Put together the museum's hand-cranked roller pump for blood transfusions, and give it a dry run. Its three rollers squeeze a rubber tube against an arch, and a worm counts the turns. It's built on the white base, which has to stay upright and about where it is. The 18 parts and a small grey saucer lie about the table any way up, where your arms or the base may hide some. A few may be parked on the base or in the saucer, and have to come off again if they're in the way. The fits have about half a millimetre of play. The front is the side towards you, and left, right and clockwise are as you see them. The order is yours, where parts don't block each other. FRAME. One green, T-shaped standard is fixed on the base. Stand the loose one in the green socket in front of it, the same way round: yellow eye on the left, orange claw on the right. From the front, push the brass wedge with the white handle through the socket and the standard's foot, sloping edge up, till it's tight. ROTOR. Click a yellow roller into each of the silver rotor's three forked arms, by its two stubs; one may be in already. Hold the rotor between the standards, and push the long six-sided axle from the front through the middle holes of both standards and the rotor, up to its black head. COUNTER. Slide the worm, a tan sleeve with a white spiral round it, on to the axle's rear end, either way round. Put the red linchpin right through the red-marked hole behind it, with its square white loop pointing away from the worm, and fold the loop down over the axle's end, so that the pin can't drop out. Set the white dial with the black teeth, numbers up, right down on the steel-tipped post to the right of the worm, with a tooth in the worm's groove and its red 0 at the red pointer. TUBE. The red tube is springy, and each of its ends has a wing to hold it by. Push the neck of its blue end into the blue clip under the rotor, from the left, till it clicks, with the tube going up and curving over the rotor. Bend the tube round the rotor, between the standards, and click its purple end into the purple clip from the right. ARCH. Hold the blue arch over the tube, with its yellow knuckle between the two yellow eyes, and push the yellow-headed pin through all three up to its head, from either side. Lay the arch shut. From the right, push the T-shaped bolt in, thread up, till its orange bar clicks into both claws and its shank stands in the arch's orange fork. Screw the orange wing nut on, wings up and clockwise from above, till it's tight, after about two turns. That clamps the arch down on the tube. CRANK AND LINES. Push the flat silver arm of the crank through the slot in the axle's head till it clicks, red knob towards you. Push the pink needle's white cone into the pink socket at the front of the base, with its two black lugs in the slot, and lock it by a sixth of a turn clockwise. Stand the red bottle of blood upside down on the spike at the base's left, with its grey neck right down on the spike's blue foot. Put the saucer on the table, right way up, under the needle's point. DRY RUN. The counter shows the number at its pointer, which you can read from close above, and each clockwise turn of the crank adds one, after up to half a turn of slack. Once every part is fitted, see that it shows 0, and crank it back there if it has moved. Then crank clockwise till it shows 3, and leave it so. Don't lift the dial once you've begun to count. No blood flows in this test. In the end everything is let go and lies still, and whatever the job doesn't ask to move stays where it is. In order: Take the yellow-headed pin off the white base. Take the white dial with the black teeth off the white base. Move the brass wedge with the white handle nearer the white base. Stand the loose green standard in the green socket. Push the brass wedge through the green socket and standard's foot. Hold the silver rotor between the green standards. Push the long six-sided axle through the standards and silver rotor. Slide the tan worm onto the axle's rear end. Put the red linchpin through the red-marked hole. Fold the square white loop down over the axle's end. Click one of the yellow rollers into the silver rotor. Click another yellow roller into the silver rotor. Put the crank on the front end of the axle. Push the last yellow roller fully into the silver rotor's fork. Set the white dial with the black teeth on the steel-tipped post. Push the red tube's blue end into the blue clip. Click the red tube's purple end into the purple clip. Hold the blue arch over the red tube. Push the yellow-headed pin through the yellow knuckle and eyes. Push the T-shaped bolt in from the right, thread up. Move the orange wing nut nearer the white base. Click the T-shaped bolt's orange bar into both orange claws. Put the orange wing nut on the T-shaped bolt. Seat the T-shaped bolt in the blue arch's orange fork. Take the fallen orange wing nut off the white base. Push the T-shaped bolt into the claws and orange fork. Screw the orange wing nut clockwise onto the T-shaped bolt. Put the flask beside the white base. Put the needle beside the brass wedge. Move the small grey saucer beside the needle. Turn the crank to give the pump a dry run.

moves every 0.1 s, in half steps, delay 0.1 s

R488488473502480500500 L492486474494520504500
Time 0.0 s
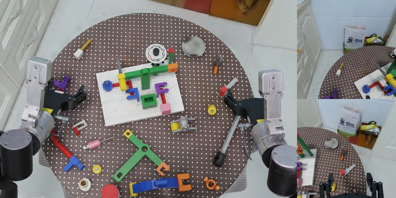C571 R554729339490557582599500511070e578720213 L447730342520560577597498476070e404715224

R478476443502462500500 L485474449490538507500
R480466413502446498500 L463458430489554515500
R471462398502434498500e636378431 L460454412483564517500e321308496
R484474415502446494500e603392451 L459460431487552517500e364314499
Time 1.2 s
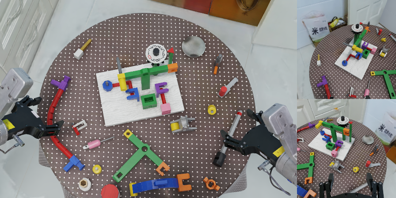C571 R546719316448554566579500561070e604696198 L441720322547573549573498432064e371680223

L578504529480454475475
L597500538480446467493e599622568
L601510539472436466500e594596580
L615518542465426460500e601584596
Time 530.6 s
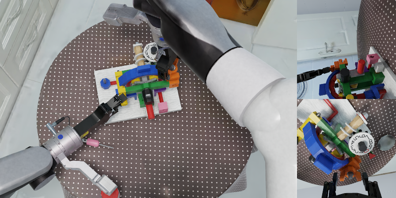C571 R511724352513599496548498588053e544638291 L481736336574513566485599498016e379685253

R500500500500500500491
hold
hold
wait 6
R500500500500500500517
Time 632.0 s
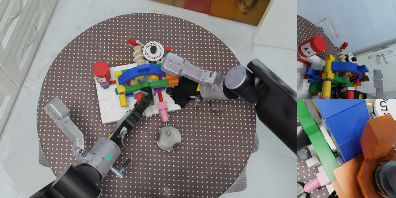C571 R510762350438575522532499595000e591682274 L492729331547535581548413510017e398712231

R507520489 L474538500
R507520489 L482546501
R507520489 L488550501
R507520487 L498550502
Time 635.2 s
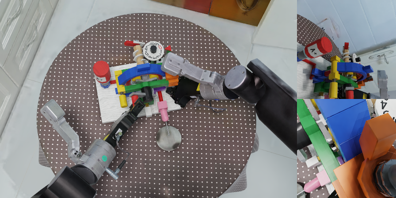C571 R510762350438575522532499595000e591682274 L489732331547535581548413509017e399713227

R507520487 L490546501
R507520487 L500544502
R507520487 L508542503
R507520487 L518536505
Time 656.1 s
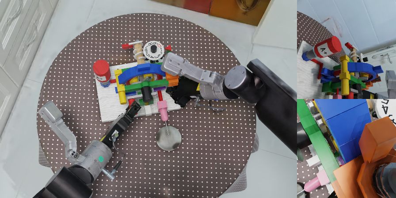C571 R510762350438575522533499595000e591682274 L488735332547536581549414510016e402715222

R507520487 L520458505
R507520487 L530462506
R507520487 L536468506
R507520487 L543478507
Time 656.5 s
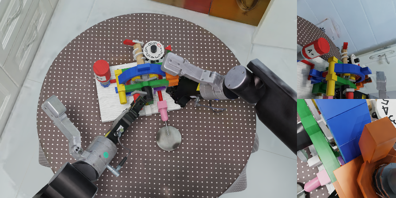C571 R510762350438575522533499595000e591682274 L491729333547536581549414510016e405716225

R507520487 L545486507
R507520487 L543500507
R507520487 L543506507
R507520487 L538518505
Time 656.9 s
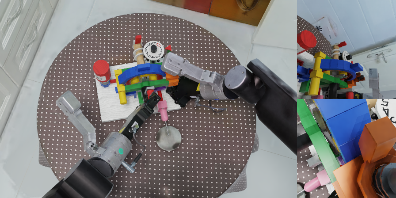C571 R510762350438575522533499595000e591682274 L500727334547535581549413509016e411719229

R507520487 L536524506
R507520487 L528532504
R507520487 L524536502e526508492
R507520487 L514524501e517506491
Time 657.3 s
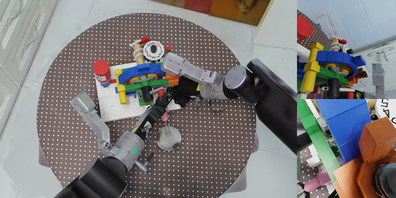C571 R510762350438575522533499595000e591682274 L505731335547535581549413509016e416721231

R507520487 L506524498
R507520487 L502526500
R507520487 L500530498
R507520487 L500518498
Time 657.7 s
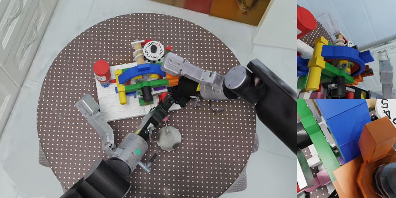C571 R510762350438575522533499595000e591682274 L507736336547535581549413509016e418721230

R507520487 L498516498
R507520487 L496516496
R507520487 L494520496
R507520487 L494520496
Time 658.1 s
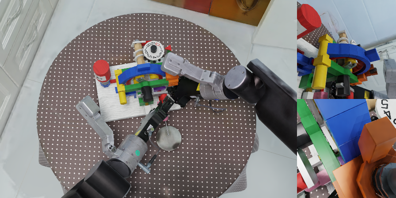C571 R510762350438575522533499595000e591682274 L507739336547535581549413509016e418721229

R507520487 L492518497
R507520487 L494514498
R507520487 L494512498
R507520487 L496506498
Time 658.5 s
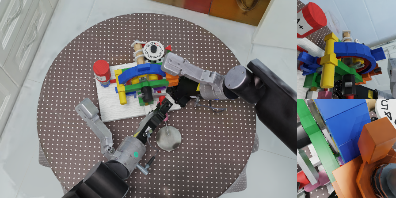C571 R510762350438575522533499595000e591682274 L506741335547535581549413509016e417721228

R507520487 L498506498
R507520487 L498504500
R507520487 L498504500
R507520487
R507520487
R507520487
R507520487
R507520487
R507520487
R507520487
R507520487
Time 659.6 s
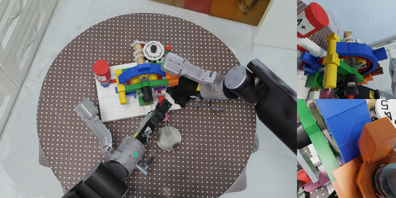C571 R510762350438575522533499595000e591682274 L506742335547535581549413509016e417721228

R507520487
R507520487
R507520487
R507520487 L500500500500500500519
R507520487 L500500500500500500519
R507520487 L500500500500500500516
R507520487
R507520487
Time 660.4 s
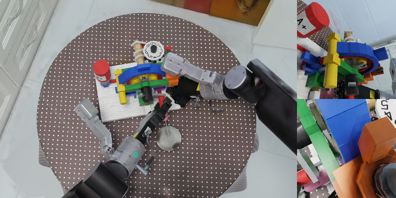C571 R510762350438575522533499595000e591682274 L506742335547536581549413509034e417721228

R507520487
R507520487
R507520487
R507520487
R507520487
R507520487
R507520487
R507520487
R507520487
R507520487
R507520487 L486488475
R507520487 L471478452502500500500
R507520487 L473484458
R507520487 L470492472510504505466
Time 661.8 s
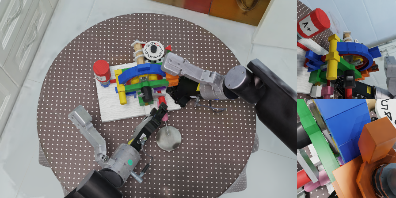C571 R510762350438575522533499595000e591682274 L502739330547535581549413509034e412719224

R507520487 L462488478521508509466
R507520487 L455496483527510514478
R507520487 L453498489531510516500
R507520487 L453502493531510516500
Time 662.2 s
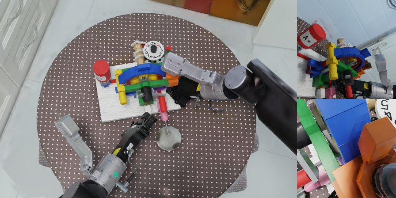C571 R510762350438575522533499595000e591682274 L495736326550524583554416492000e403715220

R507520487 L453504493531510516500
R507520487 L458502499527510514500
R507520487 L460504505523508515500
R507520487 L473502516515504509500
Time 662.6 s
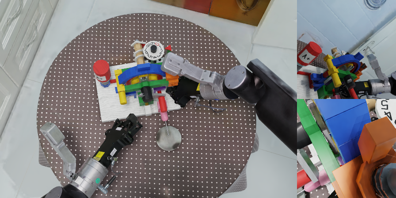C571 R510762350438575522533499595000e591682274 L487735325554511583560426470000e395710219

R507520487 L485504523504502504500
R507520487 L494500524
R507520487 L493500520e508508503
R507520487 L497500512e508506499
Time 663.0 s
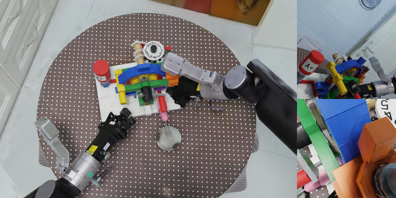C571 R510762350438575522533499595000e591682274 L484736329555509583562429466000e393709221

R507520487 L499500510
R507520487 L499502512
R507520487 L497500516
R507520487 L499500516
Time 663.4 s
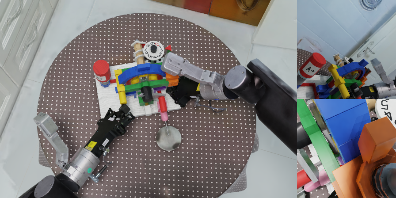C571 R510762350438575522533499595000e591682274 L483736332555509583562429466000e394709221

R507520487 L499500510
R507520487 L497498508
R507520487 L495498508
R507520487 L495498508
R507520487 L495498508
R507520487 L495498508
R507520487 L495498508
R507520487 L495498508
R507520487 L501498480502498500536
R507520487 L507498453500498500536
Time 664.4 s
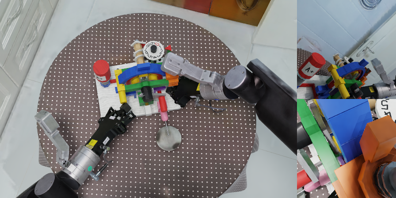C571 R510762350438575522533499595000e591682274 L484736332556509582562429466003e395710222

R507520487 L521504455490496497529
R507520487 L532508468482494493510
R507520487 L541504487475492488500
R507520487 L546504497469490484500
